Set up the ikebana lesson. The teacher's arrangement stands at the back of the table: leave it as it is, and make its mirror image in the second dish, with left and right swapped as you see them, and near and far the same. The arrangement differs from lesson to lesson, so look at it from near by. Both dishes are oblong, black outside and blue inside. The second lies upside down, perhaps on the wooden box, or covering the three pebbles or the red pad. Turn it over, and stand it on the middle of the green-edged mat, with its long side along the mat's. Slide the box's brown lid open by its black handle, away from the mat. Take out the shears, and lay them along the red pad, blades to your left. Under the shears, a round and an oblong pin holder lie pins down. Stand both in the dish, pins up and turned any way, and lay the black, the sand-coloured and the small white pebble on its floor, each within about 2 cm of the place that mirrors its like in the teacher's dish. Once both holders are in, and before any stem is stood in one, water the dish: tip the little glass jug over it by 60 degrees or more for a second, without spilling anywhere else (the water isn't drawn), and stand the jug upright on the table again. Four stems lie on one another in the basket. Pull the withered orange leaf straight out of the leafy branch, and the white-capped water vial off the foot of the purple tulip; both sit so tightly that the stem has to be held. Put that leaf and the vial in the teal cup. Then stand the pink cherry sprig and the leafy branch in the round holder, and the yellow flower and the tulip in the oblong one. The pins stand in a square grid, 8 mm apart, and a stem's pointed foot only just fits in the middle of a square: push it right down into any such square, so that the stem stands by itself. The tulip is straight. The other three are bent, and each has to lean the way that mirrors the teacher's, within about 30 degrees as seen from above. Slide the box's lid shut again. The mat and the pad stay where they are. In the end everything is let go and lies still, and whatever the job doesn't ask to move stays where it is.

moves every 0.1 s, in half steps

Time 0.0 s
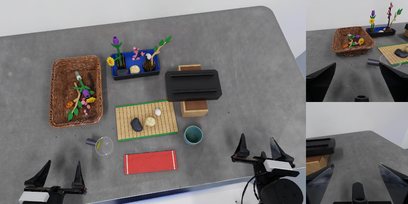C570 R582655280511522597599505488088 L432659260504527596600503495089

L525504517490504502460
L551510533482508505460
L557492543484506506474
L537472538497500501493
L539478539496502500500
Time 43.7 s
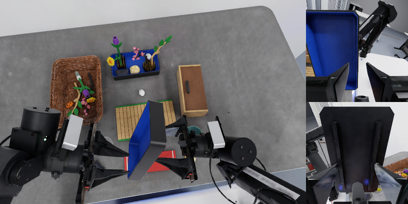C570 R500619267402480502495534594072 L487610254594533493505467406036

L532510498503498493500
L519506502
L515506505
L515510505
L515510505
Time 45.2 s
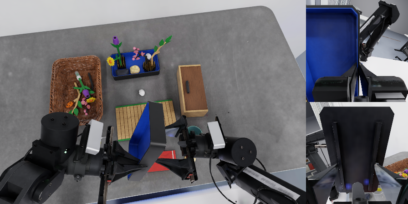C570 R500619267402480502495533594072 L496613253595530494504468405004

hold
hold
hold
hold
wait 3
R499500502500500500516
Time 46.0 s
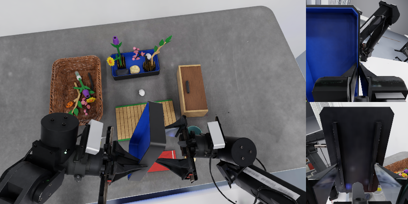C570 R500619267402480502495533594073 L496613253595530494504468406004

R499500502500500500516
R499500502500500500513
R498508499 L501488494502504496497
R499508497 L501486494502504496497
R499508497 L501488494502504496497
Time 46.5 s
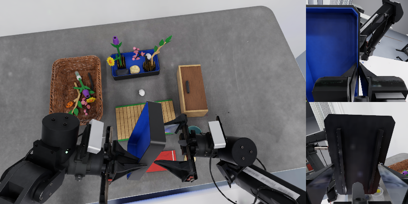C570 R500618267402479503496532595086 L496615254595532495506467406004

R499506497 L502492496
R499504497 L501496498
hold
R518506500
R536510500
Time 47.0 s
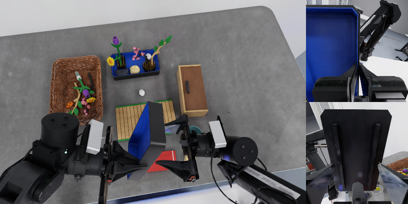C570 R502620267402480502495533594086 L496614253595531494505467406004

R544508497 L501470503499498511497
R545506495 L499442506499494524497
R534504494 L496450505500492527497
R522500464 L494496513497494530497
R515498436 L497528525496494531497
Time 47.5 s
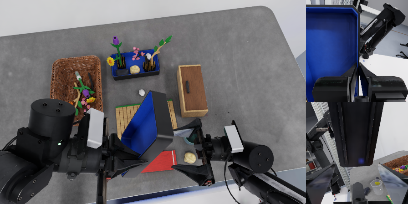C570 R510621263402480501494533594086 L496604256589545497512470405004

R512500426 L497536534498494532497
R506504461 L495522520500496522497
R522506510493512488460 L496526527500496527497
R543504541484518477460 L497536539501496538497
R552506549483518472462 L496554549502496546497
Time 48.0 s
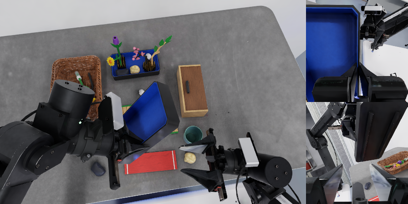C570 R517619260401487509504537593047 L497609264577564499520475405004

R551514551477516469481 L492564545501498545497
R533514534484510479493 L491546529500498531497
R530512530487510480500 L491552527500500531497
R535506539489512477500 L493562532501502534497
R530502534490512480500 L494562530502502532497
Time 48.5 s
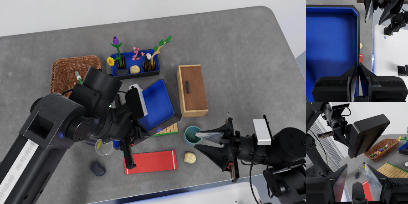C570 R526621271403508521522547585034 L497622272559581499524481405004

R525508527490510480500 L490566524501502530497
R525506532490510480500 L491568527503502530497
R526504537491512478500 L493578532502502532497
R523506535491514478500 L492580534504504533497
R518506531491514478500 L493576532506504529497
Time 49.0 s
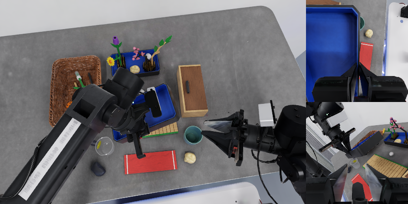C570 R531621278407524528536551578034 L496636278542591498524487404004

R517504533490512480500 L491578531506504529497
R513502524494508486500 L490558524502502523497
R511502523494510484500 L490560522501504525497
R510500529493512481500 L490566524502504528497
R512500535493512479500 L489580528504504533497
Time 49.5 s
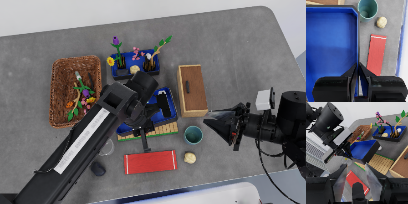C570 R534622286415541533552552568034 L496652284524597498521493402004

R509502522494508486500 L490558520504502524497
R507502521494508486500 L489556514504504524497
R508498529493510481500 L489566510503506526497
R512500535493512479500 L485586508502508532497
R509502522494508486500 L487560505502504523497
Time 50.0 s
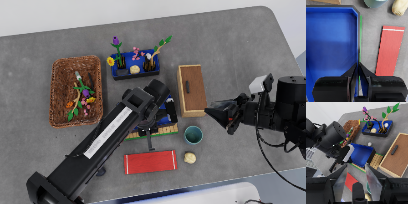C570 R536623292424554536563549560034 L496667287508600499515497401004

R510502529491512482500 L488552503502502519497
R513498542488516474500 L488560503503502517497
R518500551483520470500 L486570502501500516497
R520504550480522468500 L486564502501500512497
R517514548480522468500 L488538503501498507497
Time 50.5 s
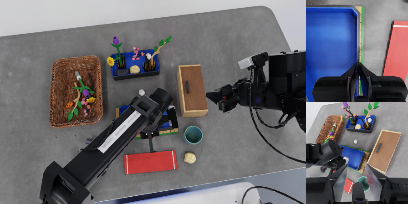C570 R539622302440571537578541547034 L496678287503600499514499401004

R512520548480522468500 L488518501501498507497
R506534547480522468500 L487508498501498507497
R504544546480522468500 L486508498500498509497
R497556543482522469500 L486508498500498509497
R493562541483522472500 L486508498500498509497
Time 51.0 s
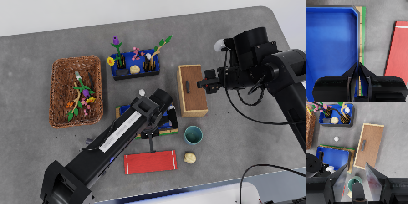C570 R539632314468590531593524526034 L496680287503600500513500401004

R494546530488516479500 L488508497499498506497
R493548528489514481500 L491506496
R490552531490514480500 L495502497
R486558529490514480500 L496502498
R493538519494510486500
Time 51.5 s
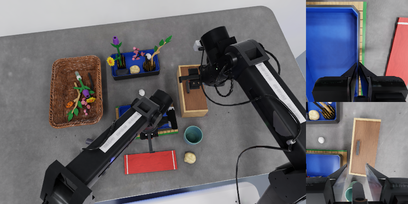C570 R536645320485596524598511515034 L495680287501600500513500401004

R497526516494510488500
R496526518496510489500
R493532514494508488500
R497526512495506491500
R499520511497506492500
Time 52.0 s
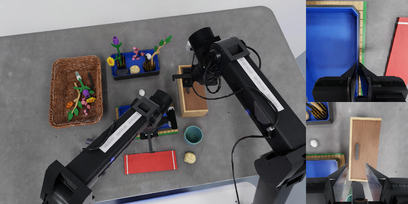C570 R534651324493598520599506510034 L495680287501600500514500401004

R499516511497504492500
R497516510497504492500
R499516506497504492500
R499516506497504492500
R499514506498504495500
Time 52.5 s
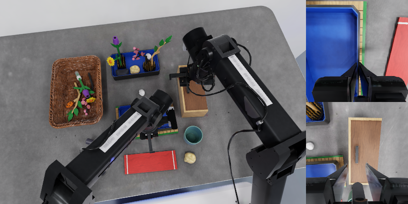C570 R533654325497598518600502507034 L495680287501600500514500401004

R500510504
R503504504
R503502504
R504504502
R504504502
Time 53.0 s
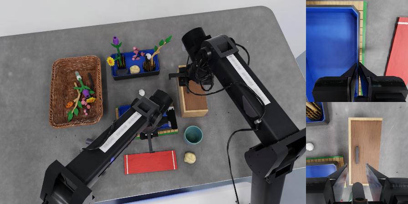C570 R533654326497598518600502507034 L495680287501600500514500401004

R504504502
R502504501
hold
hold
hold
R499526506 L500500500500500500519
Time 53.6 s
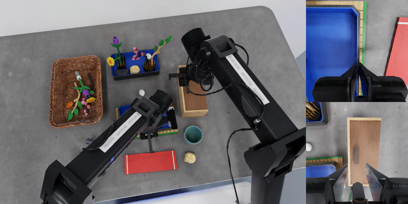C570 R533655326498598518600500506034 L495680287501600500514500401006

R498550514501500498500 L500500500499500502519
R497556516 L501500498500502500513
R498548514 L504498500
R498534513 L503466504
R499526511 L501436507504500497500
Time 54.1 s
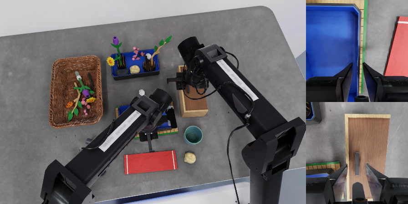C570 R533666328499598518600500506034 L494678288501600500514500401021

R501514507 L482440524508492488540
R503506504 L462460542510484480540
L463480544507484481535
R502502501500500500465 L470482548510486480517
R501500503500500500465 L472478549512486475506
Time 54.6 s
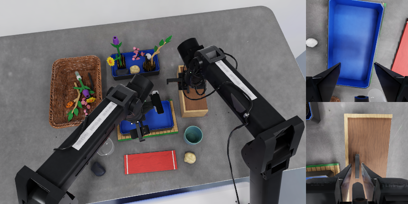C570 R533668328499598518600500506019 L487670295511599506525503403069

R501500503500498500481 L474478545511488477500
R501500503500498500492 L468476551513486477500
R501500503500500500492 L470476552512486475500
R501500503500500500492 L476478546511488477500
L471476550513486477500
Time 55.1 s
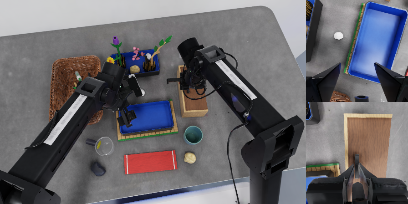C570 R533668328499598517600500506008 L477666308528594518540506409069

L469474554514484476500
L475476548513486477500
R514500502 L468476551511484477500
R528500502 L467474555513484473500
R528500502 L472474549513486477500
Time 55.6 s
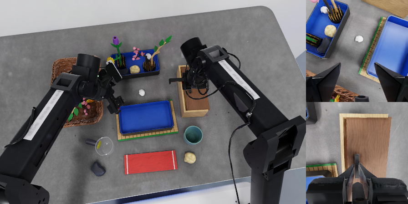C570 R535668328499598517600500506008 L469661319540586531554505416069

R540500504 L470476552513486477500
R549500504 L473476551511486477500
R549500504 L473478551511486477500
R528500502 L482484533509492486500
R521500501 L490486526508494488500
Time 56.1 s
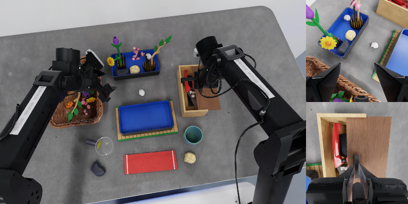C570 R545668329499599517600500506008 L461658328547578541563503422069

R521500503 L491486527508494488500
R521500501 L489486528508494488500
R519500502 L488486525507494490500
R515500501 L492488521506496492500
R513500502 L493488519506496492500
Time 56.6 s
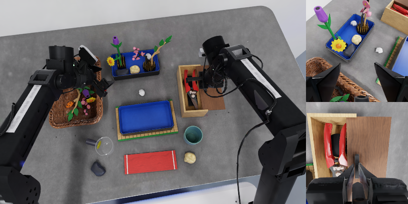C570 R549668329499598517600500506008 L459656333550574546567501426069

R513500502 L493490519506496492500
R513500502 L493490519506496492500
R513500502 L494490517505498494500
R506500501 L496492513504498495500
L500494509
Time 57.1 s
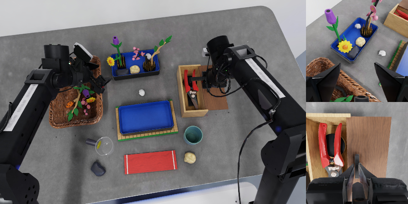C570 R552668329499599517600500506008 L457655335551571549569500428069

L504496506
L504496506
L502496505
L503498504
L503496504
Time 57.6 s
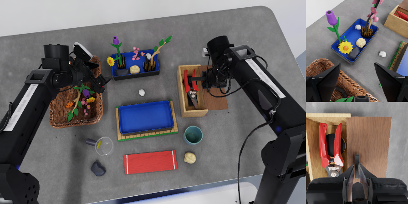C570 R552668329499598518600500506008 L457654336552570550569500428069

hold
hold
hold
R502500501501500498518
R502500501501500498518
R503500499500500500513
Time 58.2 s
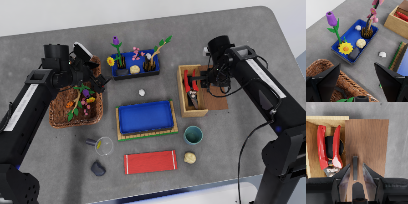C570 R553668330500598519600499506024 L457654336552570550569500428069

R498500495
R494470490
R491440487
R475448497502500501500
R462474504
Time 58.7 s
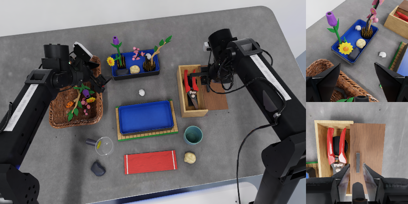C570 R550660330499598520600500507024 L457654336552570550569500428069

R463494507
R472500507500502500500
R480498506
R483496507
R484498506
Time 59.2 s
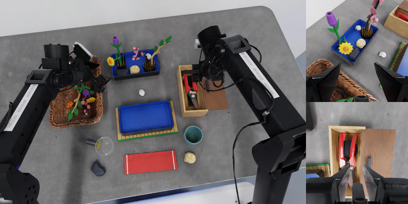C570 R544659332498598521600500508024 L457654336552570550569500428069

R488500503
R486500502501502498500
R485498504
R489498504
hold
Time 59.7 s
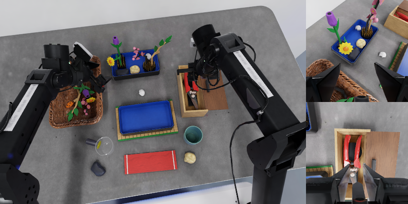C570 R540659333499598521600500508024 L457654336552570550569500428069

hold
hold
hold
R499526506
R497548512
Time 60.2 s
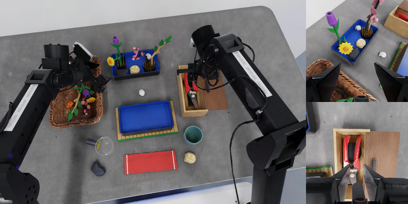C570 R540661334499598521600499507024 L457654336552570550569500428069

R498558514
R499554515
R499542515
R500538513
R500530509
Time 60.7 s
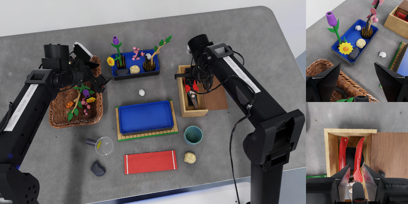C570 R540672336500598521600499507024 L457654336552570550569500428069

R499524506
R500514504
R501506503
R502502501500500500475
R500502500500500500475
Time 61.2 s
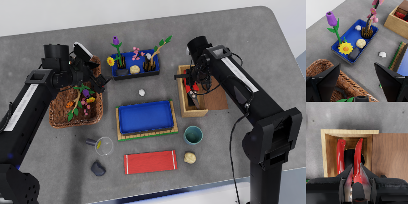C570 R540674337500598521600499506013 L457654336552570550569500428069

R500504500500500500487
R500502500500500500487
R500502500500500500487
R500494500
R500484500
R500468500
R500454500
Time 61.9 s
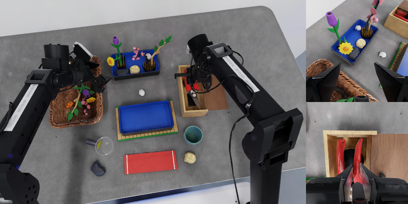C570 R540671337500598521600499506013 L457654336552570550569500428069

R501444498
R500438496
R500458496
R501484494
R500498496
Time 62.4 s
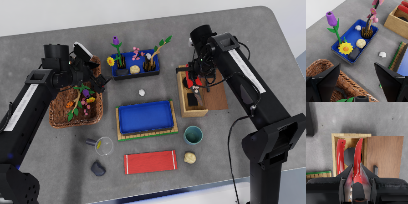C570 R540663337500598521600499506013 L457654336552570550569500428069

R500496500
R500496500
R499494502
R499494502
hold
hold
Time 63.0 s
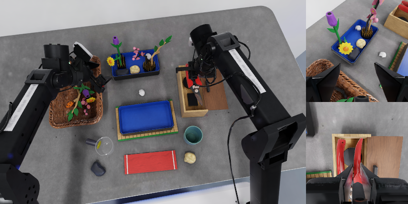C570 R540662337500598521600499506013 L457654336552570550569500428069

hold
R487500472500516500490
R475502446499532502490
R476496457501526503490
R476494462505528504490
R480496450504538502490
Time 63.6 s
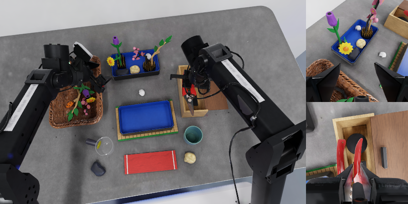C570 R536663326504598520599499488013 L457654336552570550569500428069

R483496461502530501490
R476496457504530502490
R480498446502536501490
R486496460502528501490
R482496456502530501490
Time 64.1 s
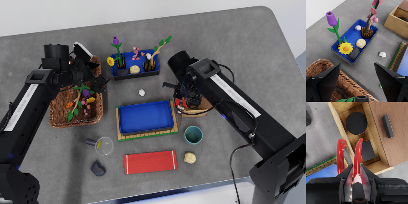C570 R530663315508598519594499466013 L457654336552570550569500428069

R481498442502538501490
R486496455502528501490
R482496454502530501490
R482498445500538500490
R486498455500528500490
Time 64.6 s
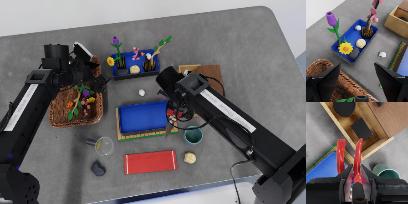C570 R524663303512598517584500445013 L457654336552570550569500428069

R486498451500530500490
R484498441500538500490
R487498454501530498490
R486498451500530500490
R486498442500538500490
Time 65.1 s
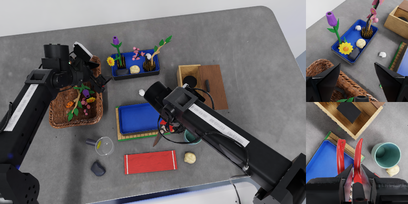C570 R519663292514598515569501427013 L457654336552570550569500428069

R490498453499528497490
R487502449499530497490
R485508439498538499490
R490508451498528499490
R489512450498530499490
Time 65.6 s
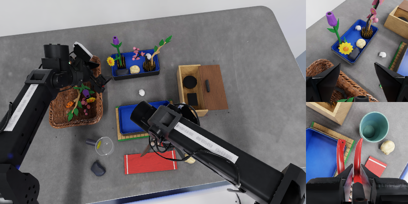C570 R514664280517598511551501414013 L457654336552570550569500428069

R487520445498536499490
R487518449498528499490
R487526449498530499490
R485536448498534499490
R485534448498530499490
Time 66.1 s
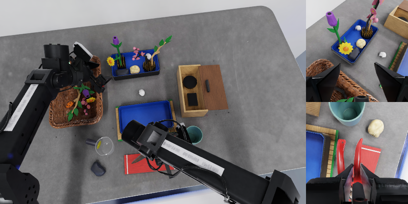C570 R509671269519598507530501405013 L457654336552570550569500428069

R488532452498528499490
R490532457498528499490
R491532460496526498490
R494526466496522498490
R501524479497514496490
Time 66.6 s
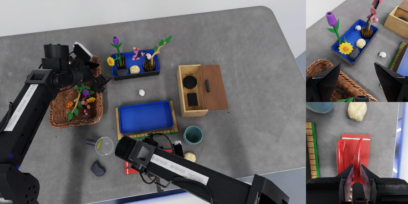C570 R505677261519598504513501401013 L457654336552570550569500428069

R506522487497508496490
R508520493
R506518492
R507518490
R509516491
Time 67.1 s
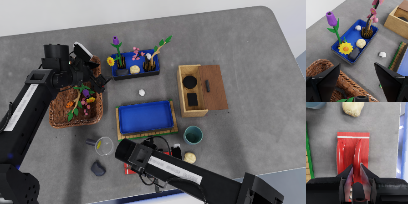C570 R504682260519598503511501401013 L457654336552570550569500428069

R509516491
R508512493
R508508493
R510504494
R510502494
R510502494
R510502494
R510502494
R510502494
R510502494
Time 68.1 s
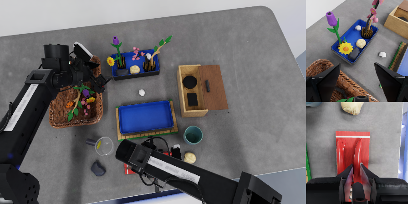C570 R504683260519598503511501401013 L457654336552570550569500428069

R508502493
R507502495
R507502495
R507502495499500497514
R506502496499500497509
R503500499500500500506
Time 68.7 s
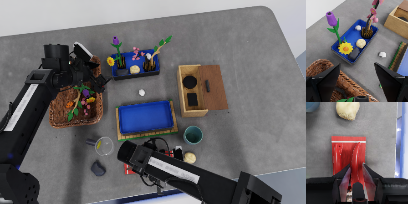C570 R507684258523597501510499401022 L457654336552570550569500428069

R488496506
R488496506
R490496506
R493498505
R496498503
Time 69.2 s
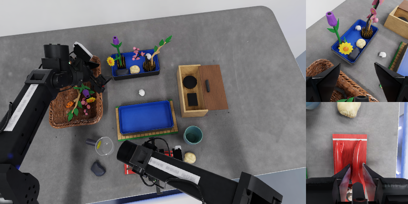C570 R506684259521598502510500401022 L457654336552570550569500428069

R493470501
R488440501
R506428529502500501540
R528432556502500501540
R539446570504500502530
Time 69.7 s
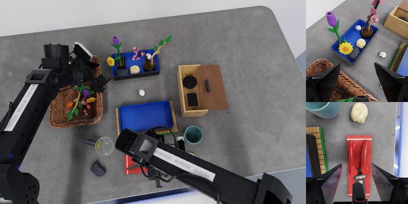C570 R506671266517598503508502400060 L457654336552570550569500428069

R537458567504498502511
R531464560504496502500
R520478536
R520484541504496502500
R525484554
